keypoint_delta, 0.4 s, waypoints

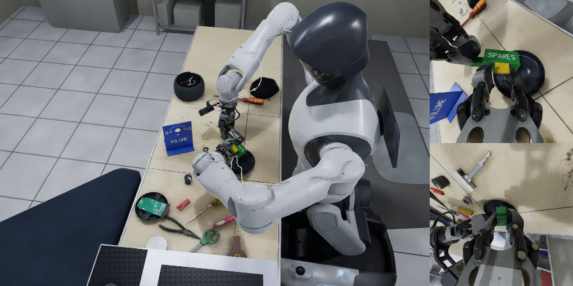R 54 1031 929, -7 95 -30, 58 28 77, 21. L 82 1041 848, 42 51 75, 72 32 -62, 33. Camera 1122, 1 76 65, 100 -1 0

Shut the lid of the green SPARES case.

R502499497513504512489493480 L498501500511507489486496511
